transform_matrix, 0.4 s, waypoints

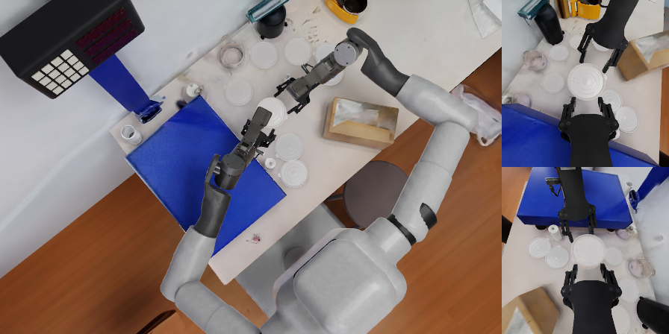R 442 -265 133, 15 69 -71, 99 -4 16, 56. L 430 -168 120, 22 -66 -72, -95 -32 1, 55. Camera 237 57 1544, 9 -8 -99, -66 -75 0
right matrix: -0.078 0.986 0.146 0.442 0.723 -0.045 0.689 -0.265 0.686 0.160 -0.710 0.133; gripper: 0.056
left matrix: 0.232 -0.948 0.217 0.430 -0.681 -0.317 -0.660 -0.168 0.694 0.005 -0.720 0.120; gripper: 0.055

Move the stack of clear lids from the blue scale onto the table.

right matrix: -0.073 0.989 0.128 0.430 0.715 -0.038 0.698 -0.321 0.695 0.143 -0.705 0.097; gripper: 0.055
left matrix: 0.217 -0.953 0.210 0.424 -0.672 -0.302 -0.676 -0.239 0.708 0.005 -0.707 0.093
